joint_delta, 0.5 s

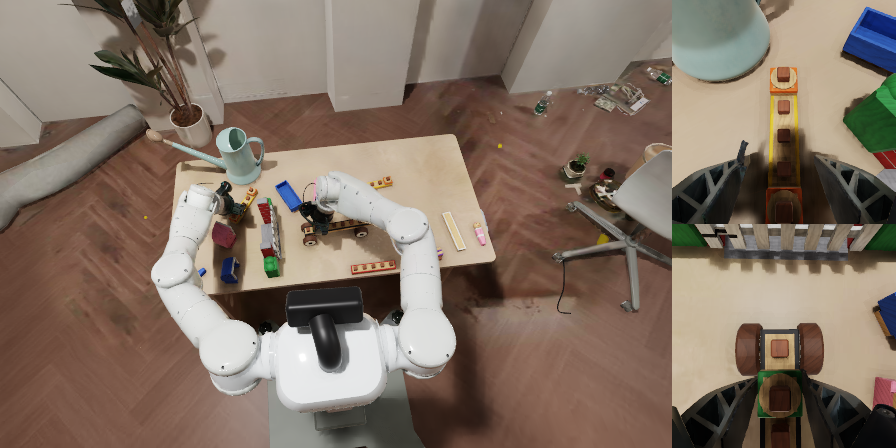R joints -7 -81 -19 -52 38 26 56, 500 29 72, -4 28 -96, 99 11 -1, 31. L joints 20 -49 -2 -41 -59 32 -32, 616 331 62, 44 -25 -86, -48 -88 0, 51. Camera -138 -21 1304, 46 -1 -89, -6 -100 -2

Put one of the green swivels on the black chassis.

R499499498502500500501516 L500500500500500500500501
